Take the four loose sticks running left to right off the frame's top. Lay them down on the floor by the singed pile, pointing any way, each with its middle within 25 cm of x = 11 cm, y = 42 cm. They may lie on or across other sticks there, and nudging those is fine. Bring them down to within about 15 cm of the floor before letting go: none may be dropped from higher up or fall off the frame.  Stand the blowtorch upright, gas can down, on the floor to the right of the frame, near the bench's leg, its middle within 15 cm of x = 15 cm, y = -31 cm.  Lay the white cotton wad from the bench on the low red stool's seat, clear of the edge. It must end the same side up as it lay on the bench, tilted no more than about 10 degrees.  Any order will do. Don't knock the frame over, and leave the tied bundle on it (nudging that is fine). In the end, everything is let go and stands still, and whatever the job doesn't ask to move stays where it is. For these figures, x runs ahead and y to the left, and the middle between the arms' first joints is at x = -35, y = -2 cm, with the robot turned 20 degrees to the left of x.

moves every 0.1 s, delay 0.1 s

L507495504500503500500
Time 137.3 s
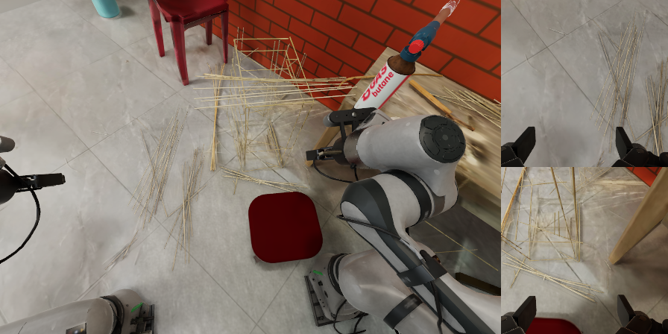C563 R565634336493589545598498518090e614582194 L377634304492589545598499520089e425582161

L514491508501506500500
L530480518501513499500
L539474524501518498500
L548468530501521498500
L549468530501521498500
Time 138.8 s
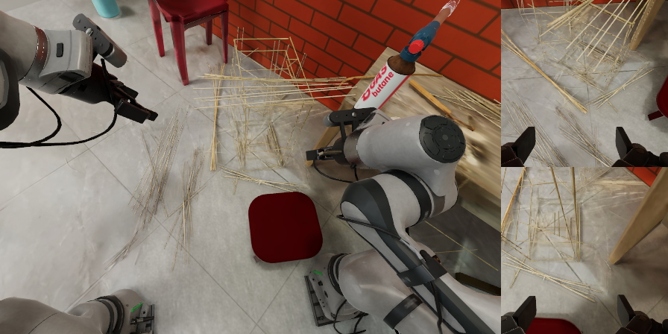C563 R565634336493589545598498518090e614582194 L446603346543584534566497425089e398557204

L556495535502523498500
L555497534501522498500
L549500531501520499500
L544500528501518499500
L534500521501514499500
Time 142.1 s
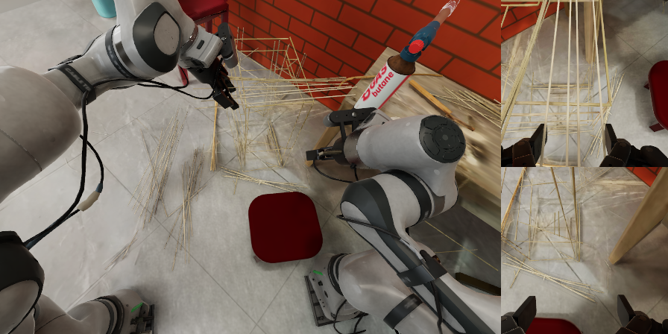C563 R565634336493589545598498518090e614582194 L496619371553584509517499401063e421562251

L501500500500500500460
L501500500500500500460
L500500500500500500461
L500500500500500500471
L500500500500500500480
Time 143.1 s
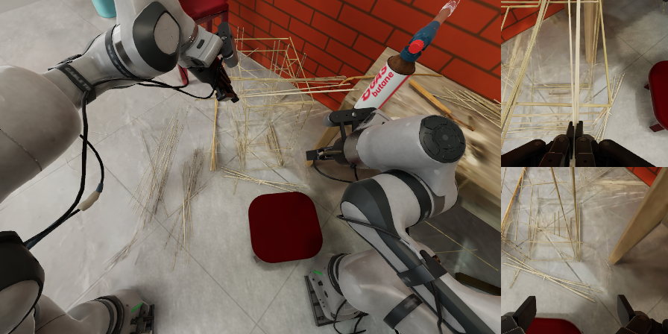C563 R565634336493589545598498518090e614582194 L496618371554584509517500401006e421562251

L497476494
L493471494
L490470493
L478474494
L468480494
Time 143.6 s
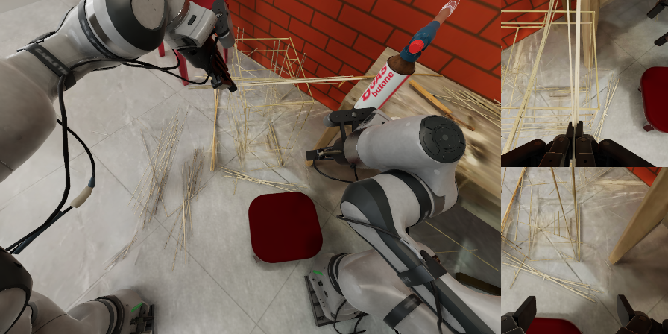C563 R565634336493589545598498518090e614582194 L494605369554584509517500401006e419561249

L466487495
L472490494
L483494496
L487496498
L494499499
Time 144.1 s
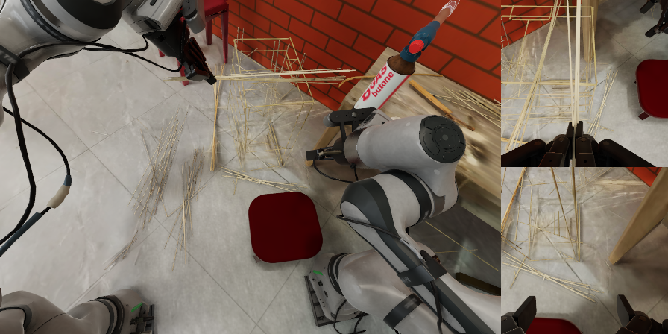C563 R565634336493589545598498518090e614582194 L480599367554584509517499401006e415559245

L498500499
hold
hold
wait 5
L493499499500500499495
L486497498
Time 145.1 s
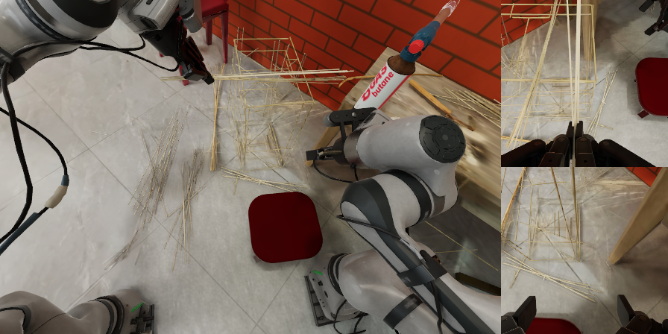C563 R565634336493589545598498518090e614582194 L479598366554584509517499401006e415558245

L473494495501500497495
L465492493501500495495
L451491491501500493495
L444489489501501493495
L439491486500501495495
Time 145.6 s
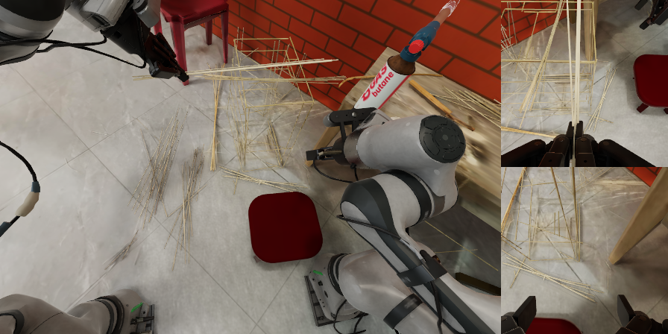C563 R565634336493589545598498518090e614582194 L461595363559580511518500402006e408556237

L439494482500501497495
L439497480
L439498479
L438499478
L438500479
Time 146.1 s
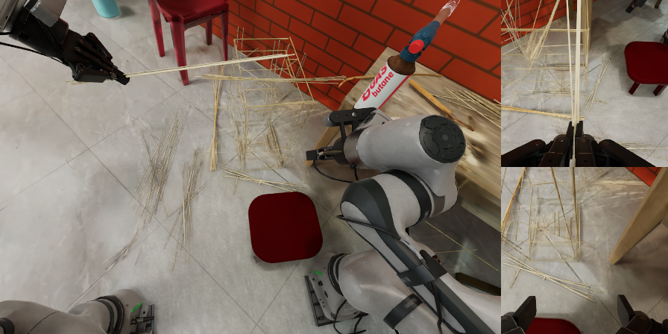C563 R565634336493589545598498518090e614582194 L428592353562578511517500402006e401555228

L438500478
L438500478
L439504479
L439508480
L441519483
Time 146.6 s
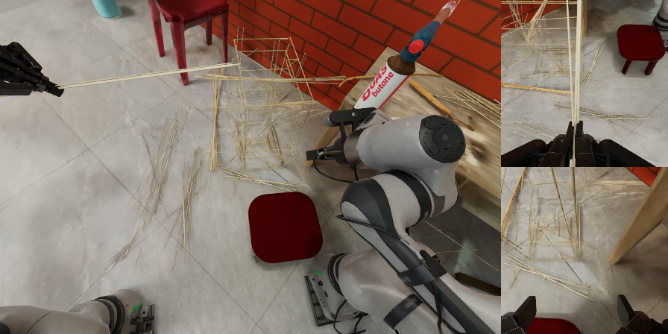C563 R565634336493589545598498518090e614582194 L396593341562578511517500402006e397555224

L443526484
L454542489500499500495
L464552493500497500495
L481562500501496500495
L490565503501497500495
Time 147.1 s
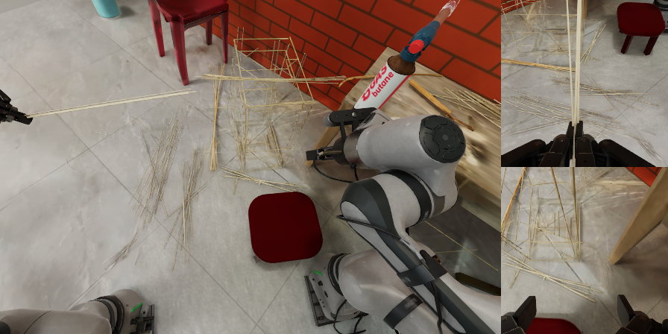C563 R565634336493589545598498518090e614582194 L371613334562578512520499402006e395555227

L499566506501497500495
L501566508501497500495
L503566509501497500495
L502566509501497500495
L502566510501492500495
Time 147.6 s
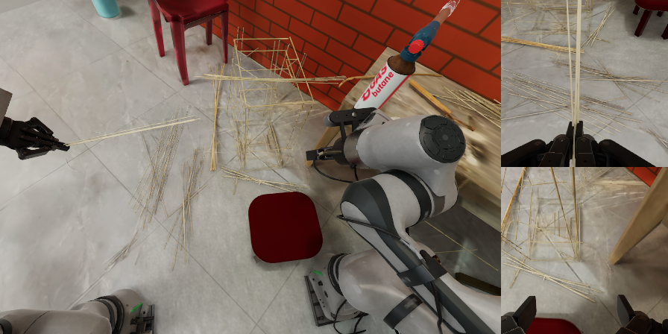C563 R565634336493589545598498518090e614582194 L371644335561578515525499403006e395556230

L502566510501486500495
L503566510501482500495
L503566511501481501495
L503566512501481501495
L503566512501481501495
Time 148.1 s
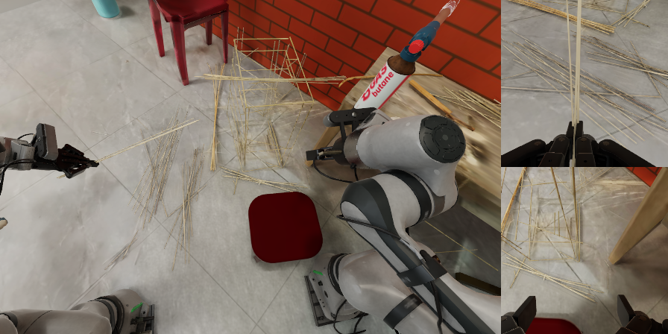C563 R565634336493589545598498518090e614582194 L372682340554578531551499414006e396559243

L502563511501482501495
L501559511501483501495
L500549508499491503495
L498543504497497505495
L497530505497499504495
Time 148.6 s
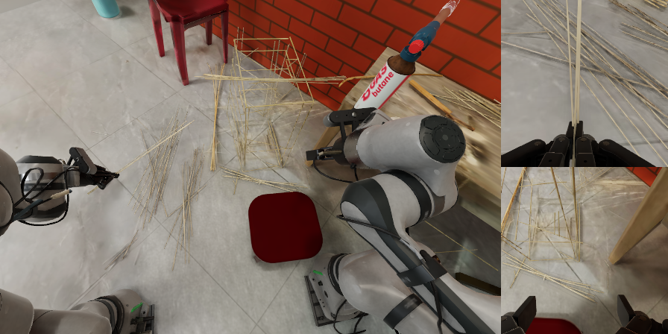C563 R565634336493589545598498518090e614582194 L373712343542581541570499429006e399567262

L498525503
L498518502500500501495
L497514502500500501495
L498506503
L499502502
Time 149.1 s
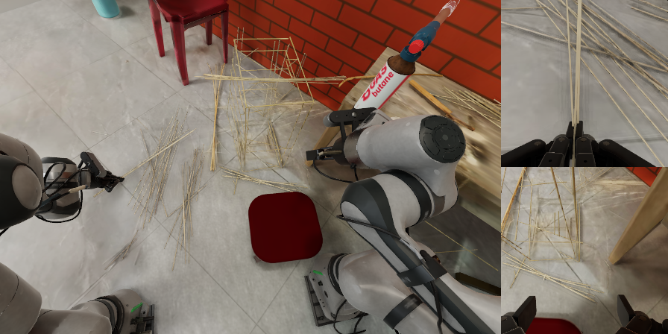C563 R565634336493589545598498518090e614582194 L373723343540583539571499429006e399573271

L498499502
L499500501
L499500501
hold
L499500502
L498500502
L499500501
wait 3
L499500501500500501540
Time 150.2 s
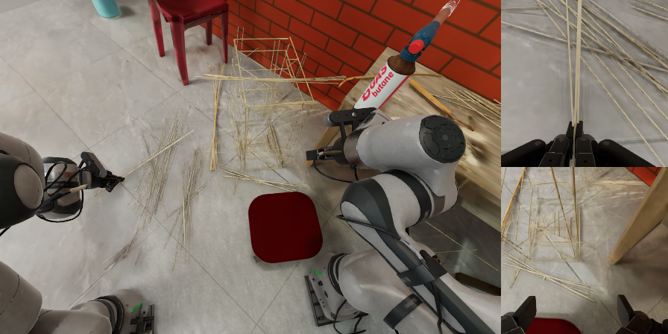C563 R565634336493589545598498518090e614582194 L373723343540583539571499429006e399573271

L499500501500500501540
L500500501500500500540
L500500500500500500534
L499492499500500500525
L497484498500500500516
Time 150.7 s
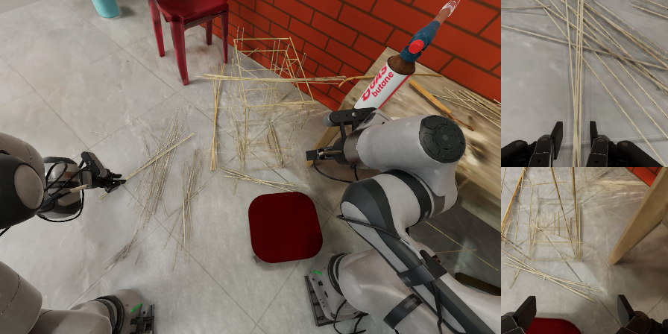C563 R565634336493589545598498518090e614582194 L373723344539584539571500429035e399573271

L495467495500500500507
L494457492
L493448490
L492446489
L493452490
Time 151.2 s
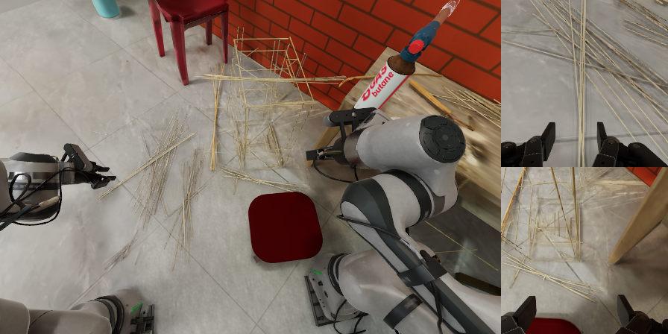C563 R565634336493589545598498518090e614582194 L370703341539583540571501429051e398563255

L495458492
L497470493
L497474495
L498483495
L498488496
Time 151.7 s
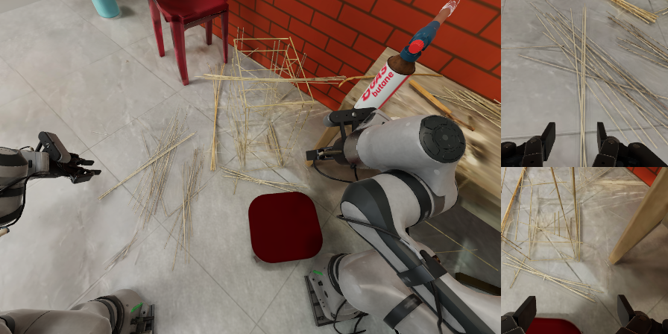C563 R565634336493589545598498518090e614582194 L367686339539583540571501429051e397557237

L499496497
hold
hold
hold
hold
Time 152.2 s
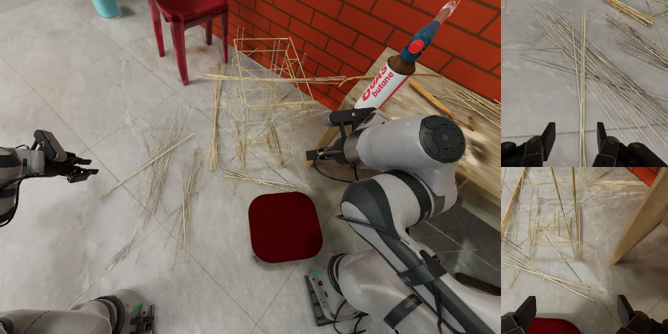C563 R565634336493589545598498518090e614582194 L367683338539583539571500429051e396556234

hold
hold
hold
R500491500500502500483
R501482501501504500483
R502462501501509499487
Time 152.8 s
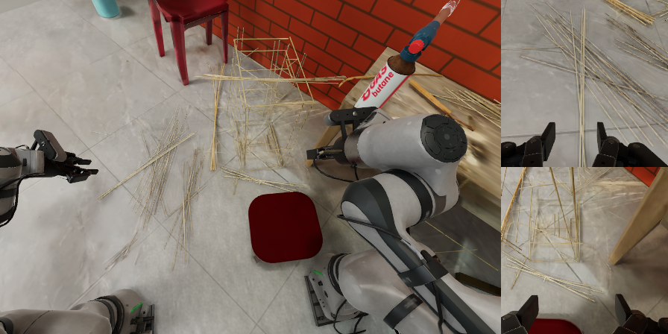C563 R565632336493589545599499517080e613582194 L367683338539583539571500429051e396556234

R504450502502512499500
R503438502502514498500
R504437503502515499500
R504435504501515499500
R504435504501514499500
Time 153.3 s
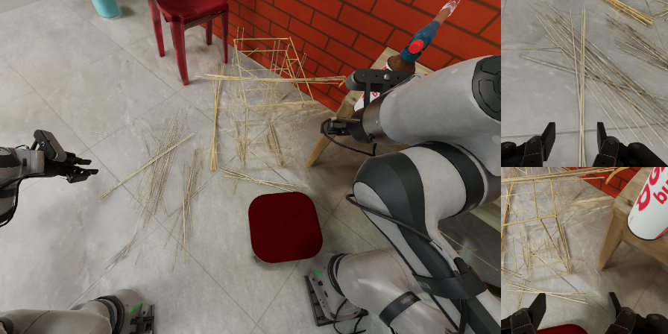C563 R566604337505587550600498494072e604579196 L367683338539583539571500429051e396556234

R506435506501514499500
R508435508502515499500
R513437512502516499500
R515438515502516499500
R521443521502517499500
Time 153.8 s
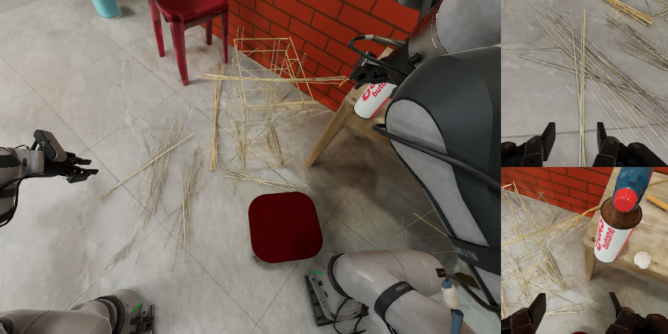C563 R571571341519584551594499467072e592569207 L367683338539583539571500429051e396556234

R525446525502519499500
R527459528502518499500
R527468528502516499500
R524479523502511499500
R520484519501508499500
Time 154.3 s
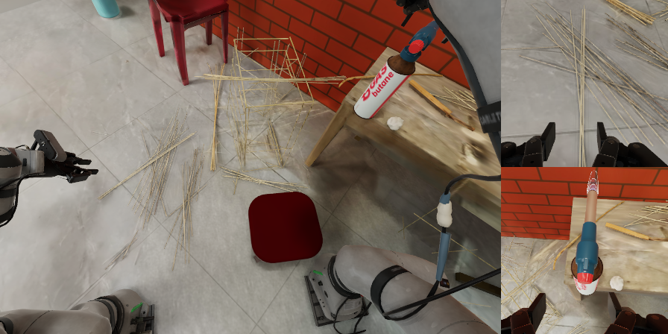C563 R584549355534582546580500440072e585560226 L367683338539583539571500429051e396556234

R513490513501506499500
R509494510500504499500
R503497504
R501498501
R501499500
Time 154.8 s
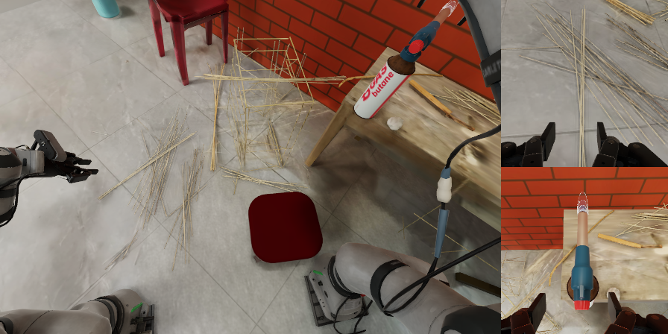C563 R589545360538581544576500435072e584557234 L367683338539583539571500429051e396556234

hold
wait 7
R504509504498500502500
R508517508496501504500
R513527514495501506500
R514530515495500506500
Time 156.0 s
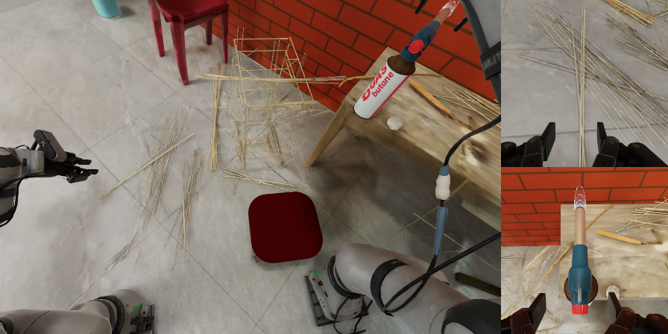C563 R592550362536584540575500434072e585557236 L367683338539583539571500429051e396556234

R513531513497499503500
R511528512
R506520508
R504514504
R501505501
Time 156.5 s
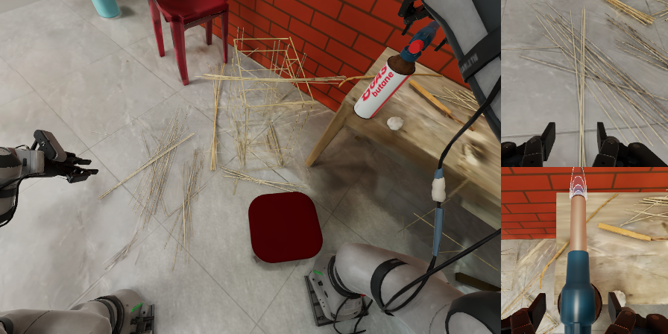C563 R597563368533587537575499434072e586557237 L367683338539583539571500429051e396556234

R500502500
hold
hold
hold
hold
hold
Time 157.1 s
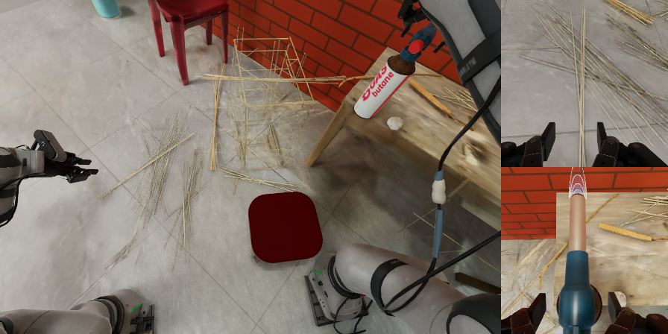C563 R598564369533587537575500434072e586557236 L367683338539583539571500429051e396556234

hold
hold
hold
R500501500500500500460
R500501500500500500460
R500500500500500500460
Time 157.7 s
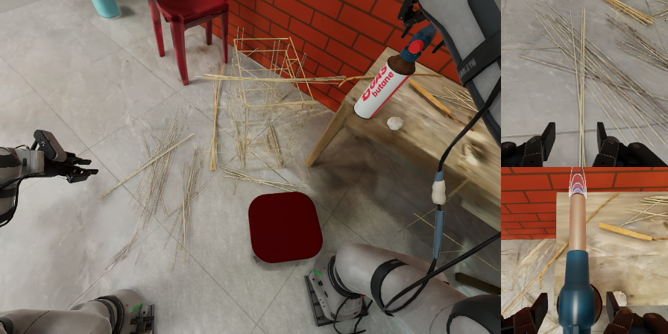C563 R598564369533587537575500434063e586557236 L367683338539583539571500429051e396556234

R500499500500500500460
R500500500500500500460
R500500500500500500463
R500492500500500500463
R500484500500500500463
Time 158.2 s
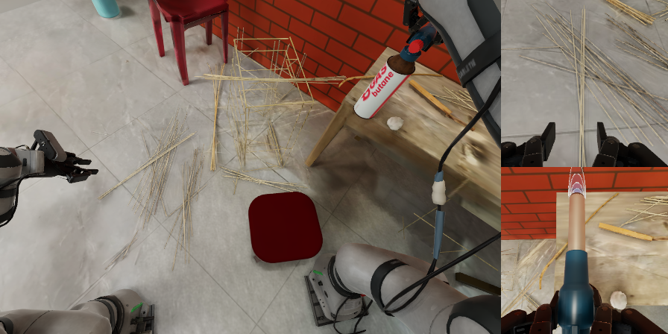C563 R598564369533587537575500434038e586557236 L367683338539583539571500429051e396556234

R498474498
R496471497
R496478496
R497485497
R500492499
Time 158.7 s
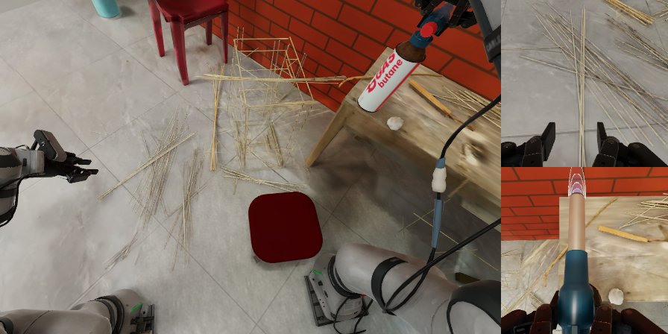C563 R596555367532587537575500434038e587556240 L367683338539583539571500429051e396556234

R501495501
R502497501
R502497501
R501496501
R501496501
R501496501
R502497501
R502497501
R501498500
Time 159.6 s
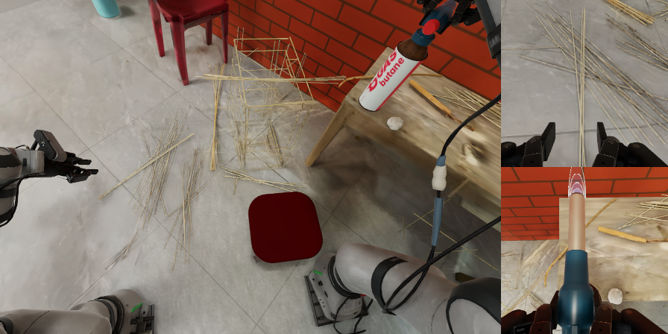C563 R596554367533587537575500434038e587556240 L367683338539583539571500429051e396556234

R500498500
R500498500
R501498500
R501498500
R501498500
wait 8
R497500491500504500490
R495500482500509500490
R488499462500517500490
